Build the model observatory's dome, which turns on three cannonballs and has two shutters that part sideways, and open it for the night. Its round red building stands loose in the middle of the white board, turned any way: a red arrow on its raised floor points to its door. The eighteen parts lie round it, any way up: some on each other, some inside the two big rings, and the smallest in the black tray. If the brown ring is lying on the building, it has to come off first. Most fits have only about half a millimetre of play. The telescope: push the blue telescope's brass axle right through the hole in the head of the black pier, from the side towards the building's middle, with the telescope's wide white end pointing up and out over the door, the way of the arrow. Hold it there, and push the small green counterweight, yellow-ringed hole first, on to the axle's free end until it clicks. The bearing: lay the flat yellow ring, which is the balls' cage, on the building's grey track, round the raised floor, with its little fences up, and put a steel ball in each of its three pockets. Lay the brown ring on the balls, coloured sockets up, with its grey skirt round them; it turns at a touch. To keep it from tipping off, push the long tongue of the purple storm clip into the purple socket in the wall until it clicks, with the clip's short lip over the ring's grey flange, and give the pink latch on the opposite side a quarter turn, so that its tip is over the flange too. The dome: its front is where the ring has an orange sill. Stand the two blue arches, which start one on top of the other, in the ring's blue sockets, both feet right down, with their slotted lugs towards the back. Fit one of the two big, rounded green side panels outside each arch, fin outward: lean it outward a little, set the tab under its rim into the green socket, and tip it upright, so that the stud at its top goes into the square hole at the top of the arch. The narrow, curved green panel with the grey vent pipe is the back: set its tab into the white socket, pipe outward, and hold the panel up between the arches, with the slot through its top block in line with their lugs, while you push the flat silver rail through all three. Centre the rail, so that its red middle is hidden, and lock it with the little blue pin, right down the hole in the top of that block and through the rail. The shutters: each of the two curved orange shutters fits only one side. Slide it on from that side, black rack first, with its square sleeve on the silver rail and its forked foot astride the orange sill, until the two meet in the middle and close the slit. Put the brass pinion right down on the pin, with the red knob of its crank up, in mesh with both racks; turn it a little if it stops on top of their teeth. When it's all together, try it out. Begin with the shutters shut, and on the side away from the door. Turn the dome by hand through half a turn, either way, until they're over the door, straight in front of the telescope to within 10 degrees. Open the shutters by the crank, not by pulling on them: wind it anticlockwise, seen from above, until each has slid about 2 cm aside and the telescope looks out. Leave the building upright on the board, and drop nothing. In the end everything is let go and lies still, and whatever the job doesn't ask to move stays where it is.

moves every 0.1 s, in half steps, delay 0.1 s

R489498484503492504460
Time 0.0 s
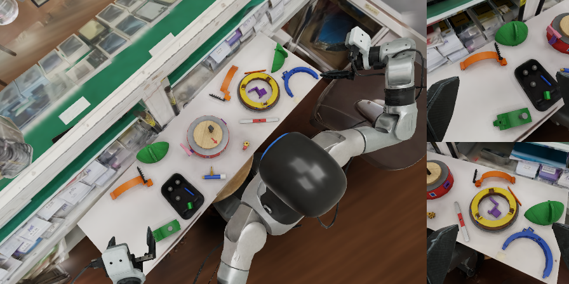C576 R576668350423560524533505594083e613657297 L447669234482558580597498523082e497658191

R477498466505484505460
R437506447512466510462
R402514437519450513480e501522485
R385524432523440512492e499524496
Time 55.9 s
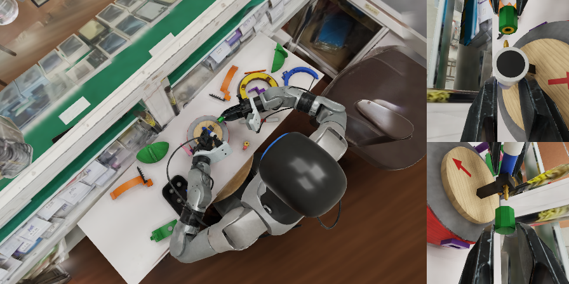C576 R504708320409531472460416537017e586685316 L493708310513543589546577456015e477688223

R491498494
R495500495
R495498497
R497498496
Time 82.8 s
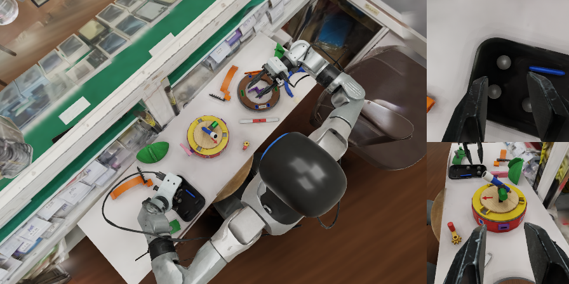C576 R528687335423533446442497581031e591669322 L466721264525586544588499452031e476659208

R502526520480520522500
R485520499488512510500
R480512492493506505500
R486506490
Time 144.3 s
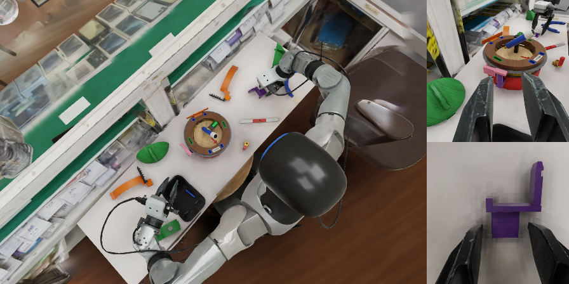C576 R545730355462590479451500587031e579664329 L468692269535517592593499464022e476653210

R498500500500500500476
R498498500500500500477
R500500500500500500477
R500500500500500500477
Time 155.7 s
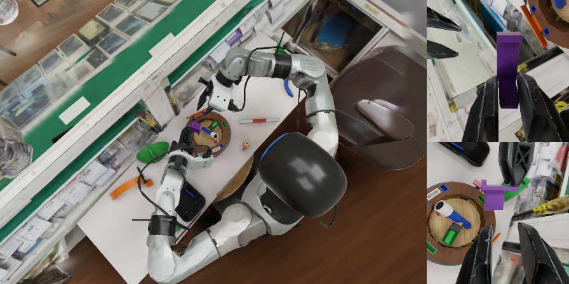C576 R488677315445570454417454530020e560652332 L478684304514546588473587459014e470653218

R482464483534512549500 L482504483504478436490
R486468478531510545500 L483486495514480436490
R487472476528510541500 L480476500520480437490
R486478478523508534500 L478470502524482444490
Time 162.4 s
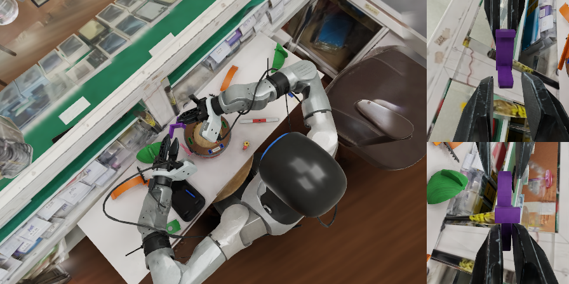C576 R473673306413546481451415517008e556656332 L469673296515513598550585481022e475650212

L497502494
L498502498
L496504499
L496504499
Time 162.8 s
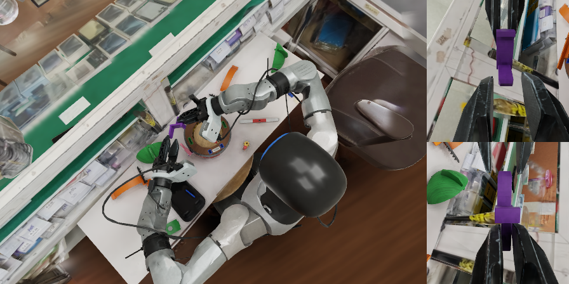C576 R473673306413546481451415517008e555656332 L469673296515513598550585481022e475649211

L496502499
hold
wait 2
R508484511497506493493 L497508482500502490500
R517468523495510485493 L494512467502502477500
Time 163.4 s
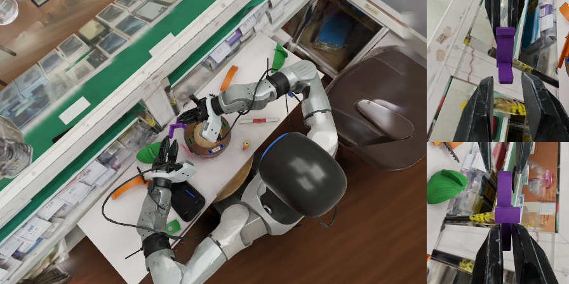C576 R473673307414547482450415518008e556655332 L469674295515513598550584481022e475649211

R542478551489520465493 L489522455502504457500
R565500571483528452493 L489528453503506442500
R579530581479532445493 L491534451497508433500
R583546574477530445493 L492534449493508434500
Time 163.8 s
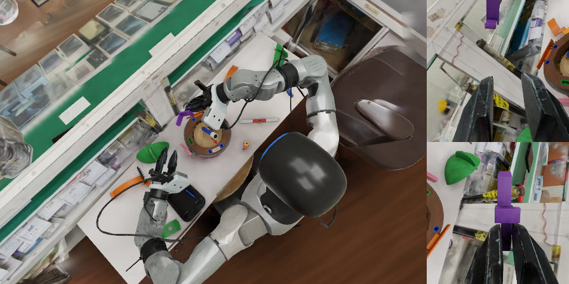C576 R481671316423563489437428529008e560649332 L468679288521510597570568478022e475652211

R584562567480528449493 L493532444486508436500
R585572563481528453493 L495534442482508436500
R586582555482526457493e535520499 L496532446477504443500
R585586549480524459493e533524500 L498530449476502450500
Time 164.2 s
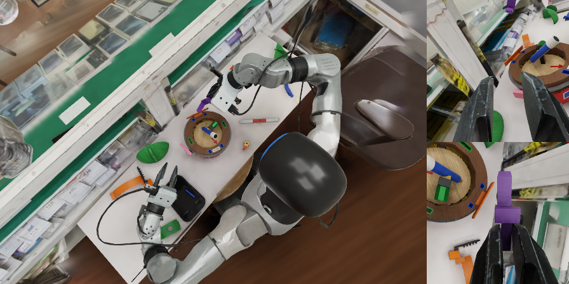C576 R496682328444583492425454548008e567648332 L467686278530510595589534468022e474655211

R580584544485522464493 L502528457476502458500
R575582543488520468493 L503524463479502463500
R577594532486518468493 L503520471483502473500
R575598528486520470493 L504516479484500481500
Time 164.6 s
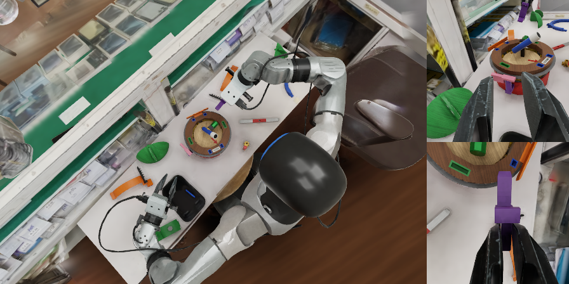C576 R510698335463592489424477561008e572653332 L467690271534515593593508464022e475654210

R565592518487518474493 L504510487490500488500
R553586510487516476493 L503506493495500493500
R527570493490512481493 L501504496
R509558482493510485493e484538501 L501504496
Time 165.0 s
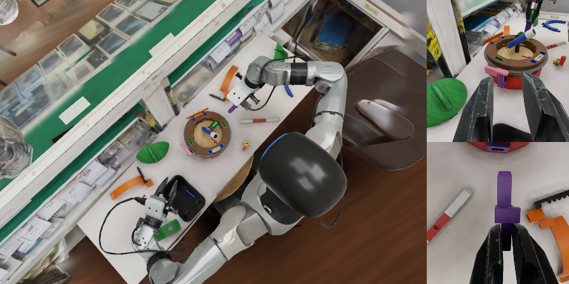C576 R520714337476596484429494570008e574657331 L467692269535518592593501464022e476653210

R496536478496508491493e482530499 L504504497
R488516482499506494493 L504504497
R491500494 L502504498
R497500494
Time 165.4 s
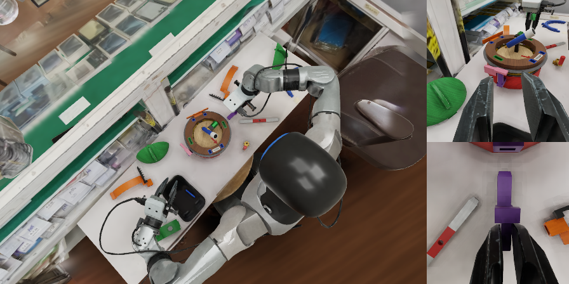C576 R519720334480596482432500573008e571662332 L467692269536518592593500464022e476653210

R502500500
hold
hold
R497498496
R493498495
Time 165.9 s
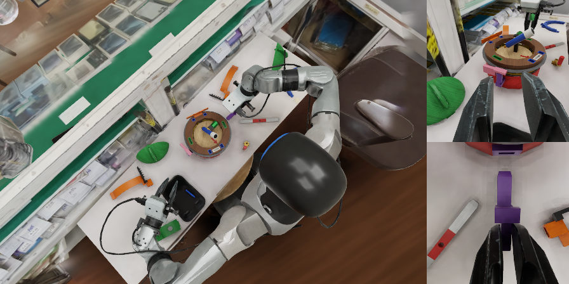C576 R519720334481596482432500573008e570662332 L468692269536518592593499464022e476653210

R491496494
R493496495500498498493
R495498495
R493500493
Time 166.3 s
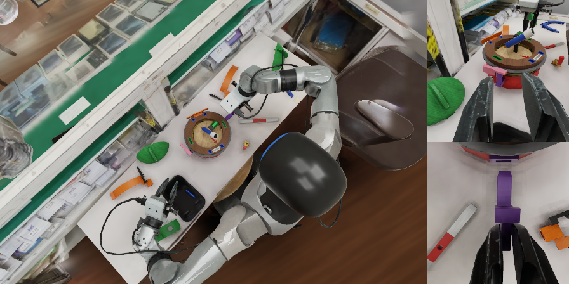C576 R517719333481597483431499573008e569662332 L468692269536518592593499464022e476653210

R497502496
hold
hold
hold
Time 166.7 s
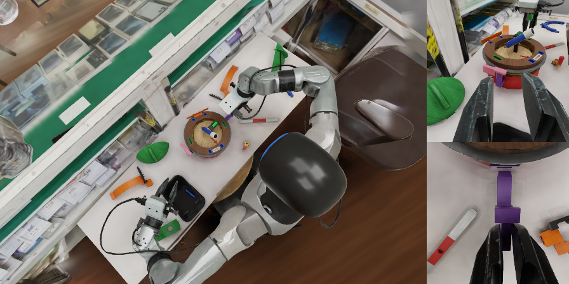C576 R516719332481597482431500572008e568662332 L468692269536517592593499464022e476653210

R500500500
R498500498
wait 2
R498498498
R497498496
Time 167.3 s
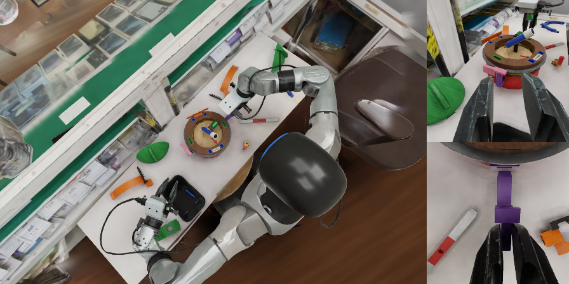C576 R516719332481597482431500573008e567662332 L468692269536517592593499464022e476653210

R497500496
R497500494
R497500494
R497500494
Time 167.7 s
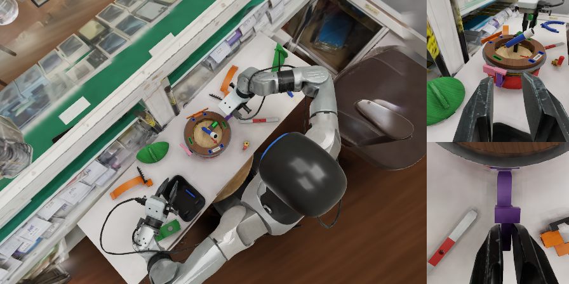C576 R516719332482597482431500573008e567663332 L468692269536517592593499464022e476653210

R495500495
R495500495
R495500497
R497500496
